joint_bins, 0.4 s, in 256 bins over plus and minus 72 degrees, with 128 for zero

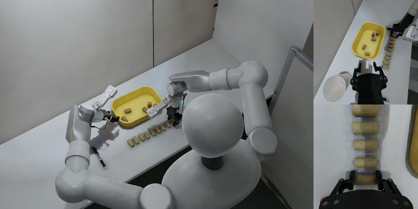R joints 103 27 -128 -81 49 35 50, 463 -138 26, 0 8 -100, 100 2 0, 38. L joints -95 42 106 -73 -66 29 -42, 569 129 133, 28 -58 -77, -90 -43 0, 47. Camera -460 494 1695, 51 -30 -81, -51 -86 0

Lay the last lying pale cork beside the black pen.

128 128 128 128 128 128 128 191 128 128 128 128 128 128 128 168
